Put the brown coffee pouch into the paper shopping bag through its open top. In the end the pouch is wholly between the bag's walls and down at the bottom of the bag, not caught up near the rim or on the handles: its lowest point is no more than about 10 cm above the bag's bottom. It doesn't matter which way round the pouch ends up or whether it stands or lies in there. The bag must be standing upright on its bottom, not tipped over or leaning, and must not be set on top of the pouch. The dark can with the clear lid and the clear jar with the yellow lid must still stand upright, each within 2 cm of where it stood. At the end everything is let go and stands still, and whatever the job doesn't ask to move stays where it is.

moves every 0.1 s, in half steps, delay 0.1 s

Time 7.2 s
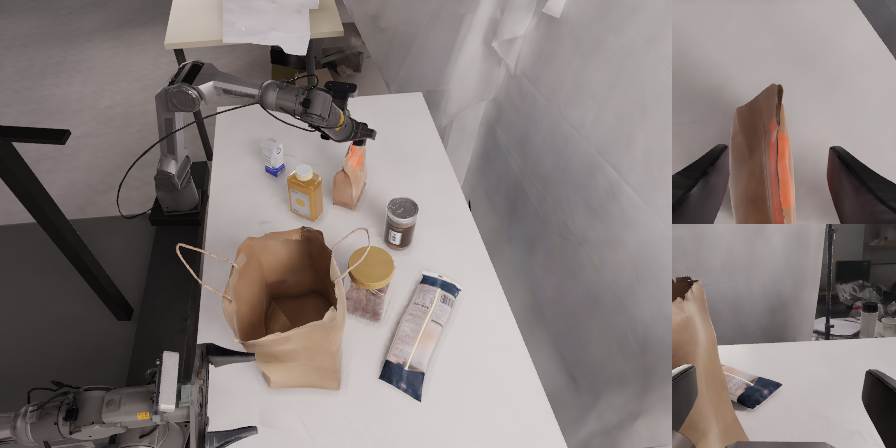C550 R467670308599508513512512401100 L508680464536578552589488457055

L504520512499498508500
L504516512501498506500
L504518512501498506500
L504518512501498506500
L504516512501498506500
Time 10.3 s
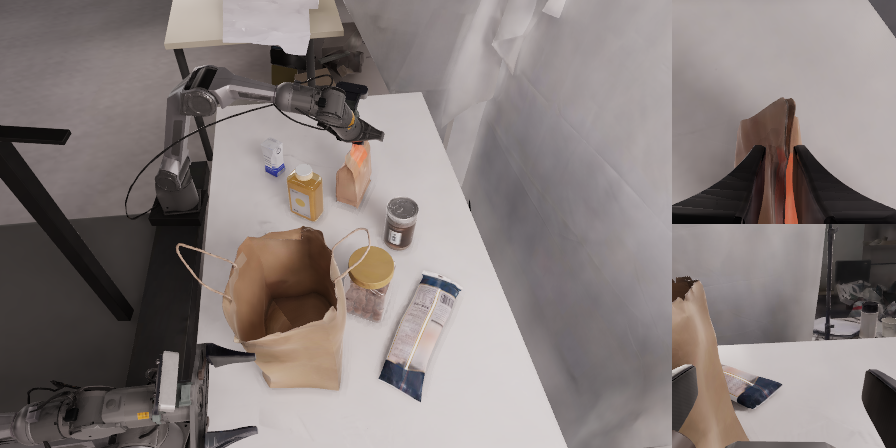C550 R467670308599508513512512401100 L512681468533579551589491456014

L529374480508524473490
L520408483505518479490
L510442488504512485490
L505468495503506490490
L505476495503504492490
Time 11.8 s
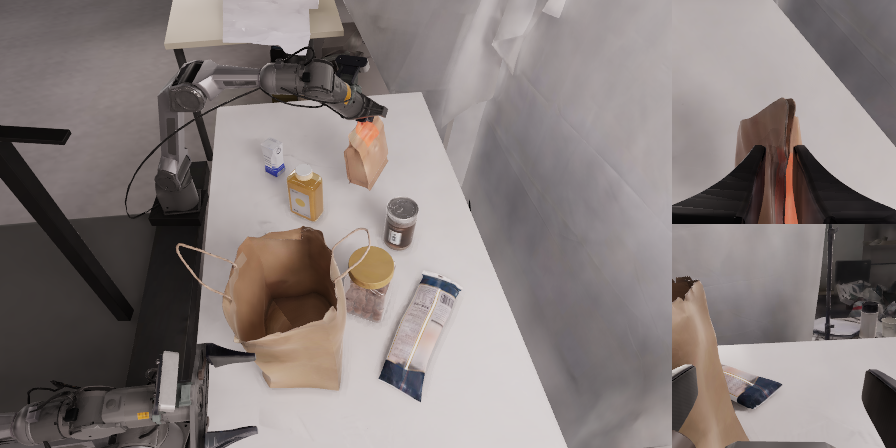C550 R467670308599508513512512401100 L516663465549572549582481445014

L515436447506528489490
L516414429508538487490
L511400420508542485490
L506398414508544483490
L500402413508544483490
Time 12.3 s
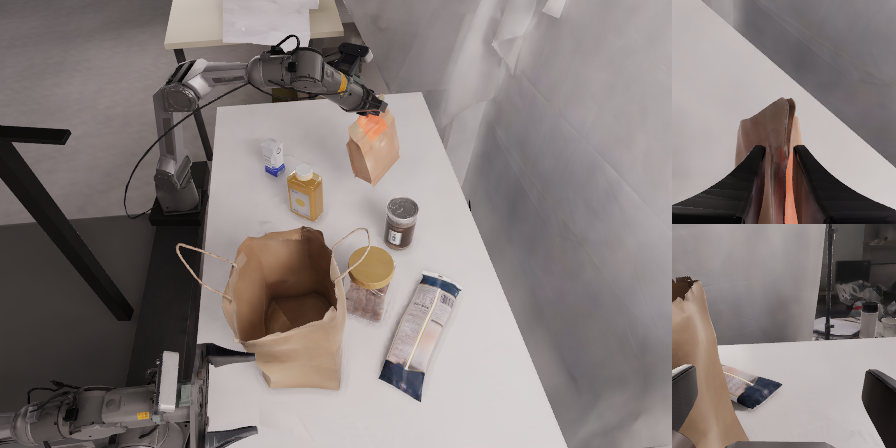C550 R467670308599508513512512401100 L519649455564565540566479428014

L496404414510544482490
L489406413510544482490
L485406413510544482490
L479406412512544482490
L475408411512544482490
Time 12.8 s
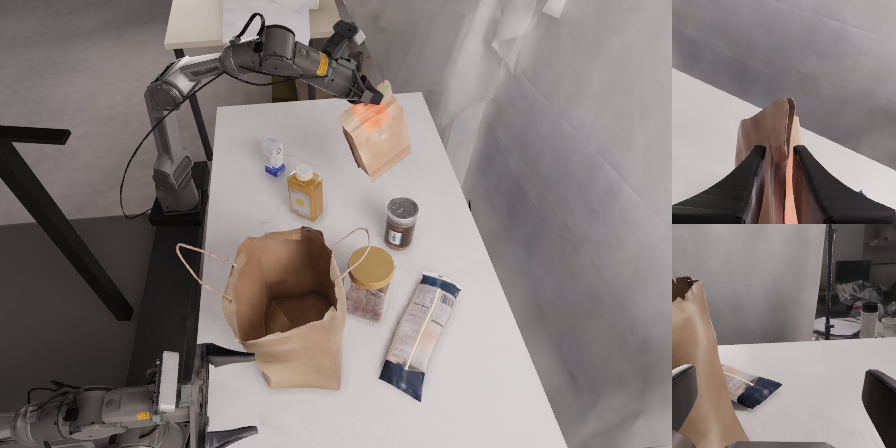C550 R467670308599508513512512401100 L517630438580555523539480410014

L471412411511544480490
L467416412511546480490
L463420410511546480490
L459422409512546482490
L457432413510544482490
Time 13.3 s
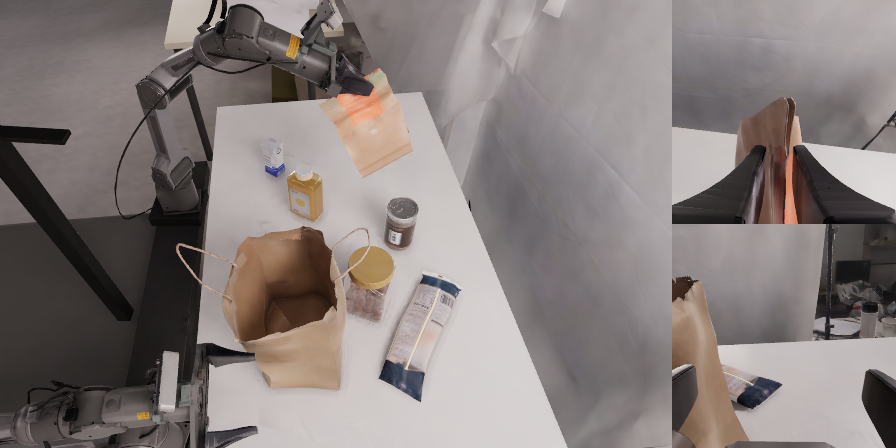C550 R467670308599508513512512401100 L511614421590544502508487401014

L456442418510542484490
L464456434506532487490
L464460434506532487490
L461460429506534487490
L465462436505532489490
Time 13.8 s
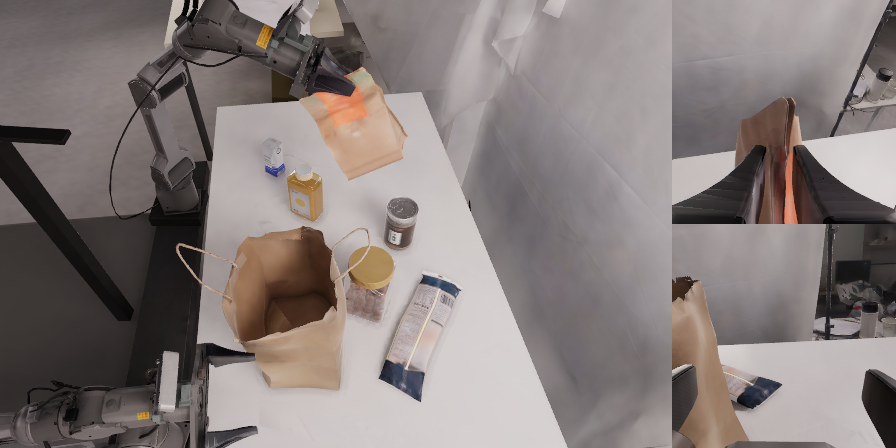C550 R467670308599508513512512401100 L503605408591538483483495402014

L460464431503534490490
L455470426503536490490
L458478433503532492490
L455480430503534492490
L451480424501538492490
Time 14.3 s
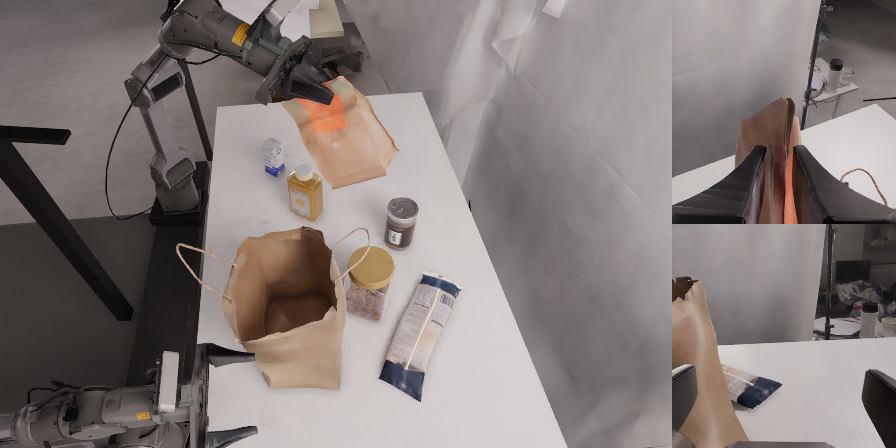C550 R467670308599508513512512401100 L495601395587535465462501407014

L455482430501534494490
L451484426499536494490
L445488425499538494490
L452494432501534496490
L447500429502536498490
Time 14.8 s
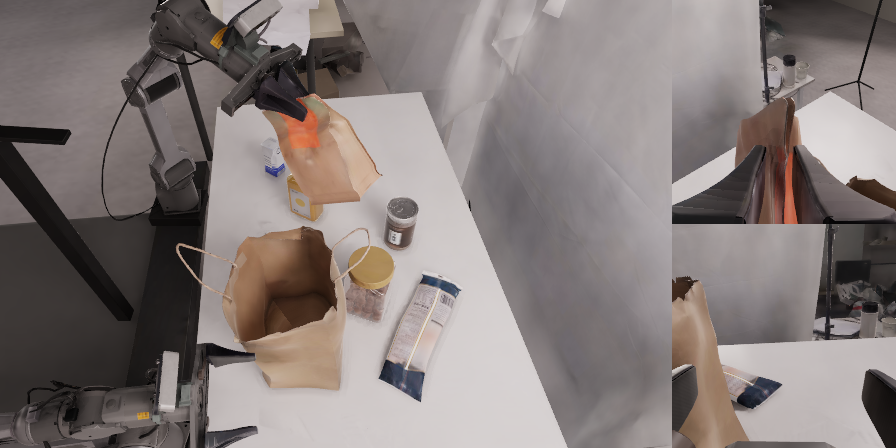C550 R467670308599508513512512401100 L486599383578535448442506418014

L445502425504536497490
L450504433502532498490
L448516431506534499490
L452526434508534501490
L456532436510532503490
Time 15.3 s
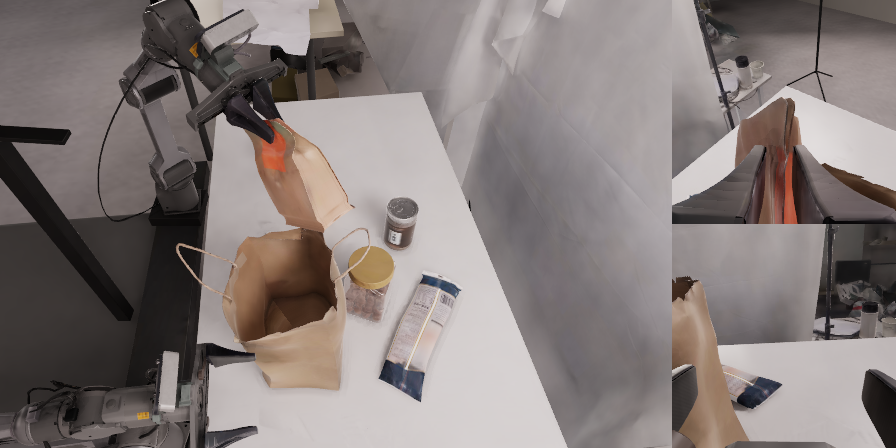C550 R467670308599508513512512401100 L476600371566536434426511433014

L466538444511526505490
L475540453511520506490
L482538462509516505490
L487534468507514505490
L487528469505512505490
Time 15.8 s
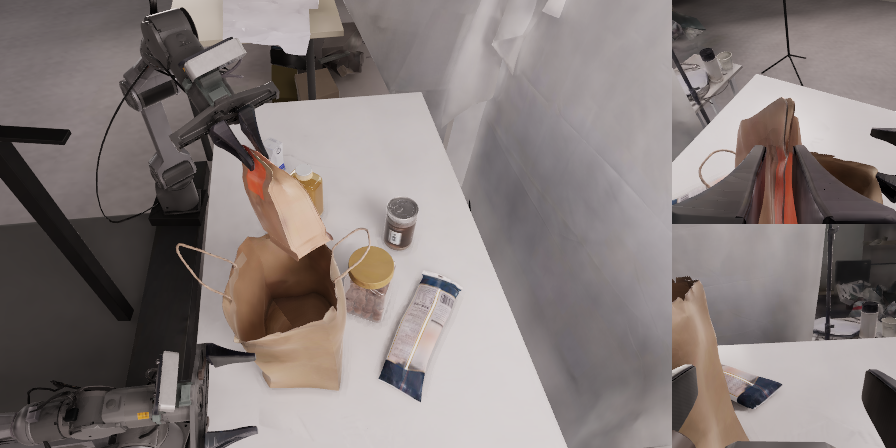C550 R467670308599508513512512401100 L471606364556542429418515445014

L488522471505510503490
L488522473503510506490
L488522475503510504490
L491520477503510504490
L491518477503510504490
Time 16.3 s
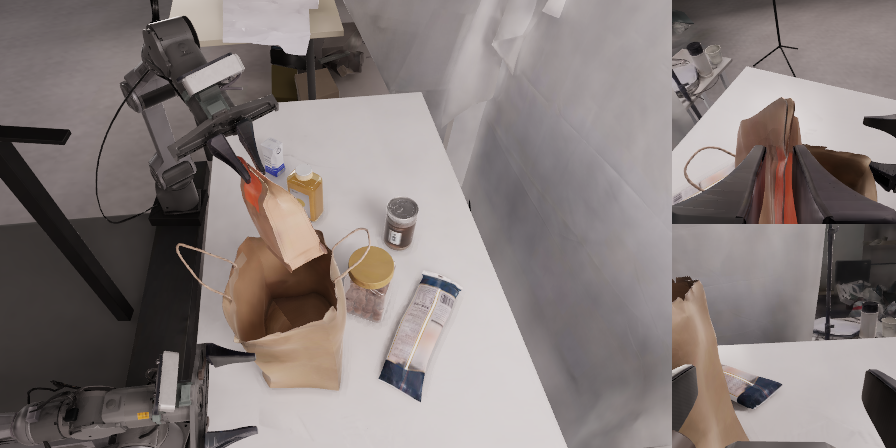C550 R467670308599508513512512401100 L469609361552546428415516449014

L491512481501508504490
L493510483499506504490
L494506485499504504490
L494504487
L494504487
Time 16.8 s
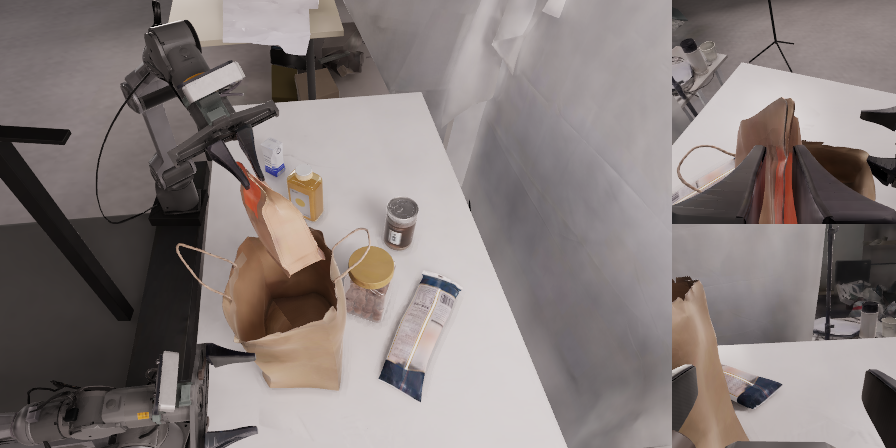C550 R467670308599508513512512401100 L469611360550547428414516451014

L494502489
L494500489
L497500492
L497500496
hold
